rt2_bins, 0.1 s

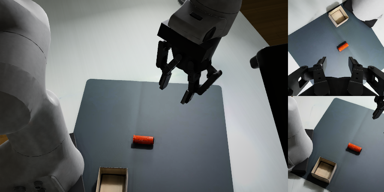R 287 1 200, -29 -4 -96, -57 81 14, 46. Camera 91 -432 700, 19 64 -74, 96 -28 0

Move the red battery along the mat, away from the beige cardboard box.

0 126 128 121 125 131 114 116
